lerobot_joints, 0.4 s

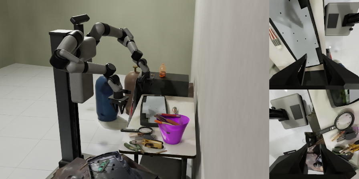R joints -49 71 -68 -135 5 60 -49, 330 -199 119, 1 5 -100, 98 -19 0, 36. L joints -52 65 -68 -127 -5 49 -60, 371 175 125, 1 -6 -100, -100 2 -1, 45. Camera 939 -1664 833, -31 89 -34, 94 33 0
{"right_j1.pos": -49.3, "right_j2.pos": 70.9, "right_j3.pos": -67.6, "right_j4.pos": -134.8, "right_j5.pos": 4.7, "right_j6.pos": 60.3, "right_j7.pos": -49.5, "right_grip.pos": 40, "left_j1.pos": -52.2, "left_j2.pos": 64.9, "left_j3.pos": -67.7, "left_j4.pos": -127.0, "left_j5.pos": -4.6, "left_j6.pos": 49.1, "left_j7.pos": -60.0, "left_grip.pos": 50}

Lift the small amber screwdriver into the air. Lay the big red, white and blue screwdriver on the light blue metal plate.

{"right_j1.pos": -39.4, "right_j2.pos": 65.7, "right_j3.pos": -53.2, "right_j4.pos": -122.7, "right_j5.pos": 22.2, "right_j6.pos": 65.3, "right_j7.pos": -33.2, "right_grip.pos": 41, "left_j1.pos": -48.3, "left_j2.pos": 47.9, "left_j3.pos": -55.9, "left_j4.pos": -99.2, "left_j5.pos": -6.8, "left_j6.pos": 34.0, "left_j7.pos": -66.1, "left_grip.pos": 51}
